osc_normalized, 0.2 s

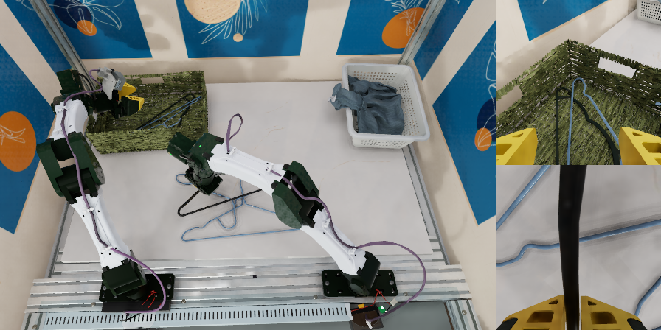R 280 131 73, 9 14 -99, -66 -73 -17, 7. L 551 346 187, 55 -76 -34, -81 -59 1, 53. Camera -167 -5 971, 50 0 -87, -2 -100 -1

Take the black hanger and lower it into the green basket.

[0.083, 0.074, 0.047, 0.053, -0.156, -0.003, 1.00, -0.050, -0.099, 0.087, -0.055, 0.147, -0.011, -0.15]
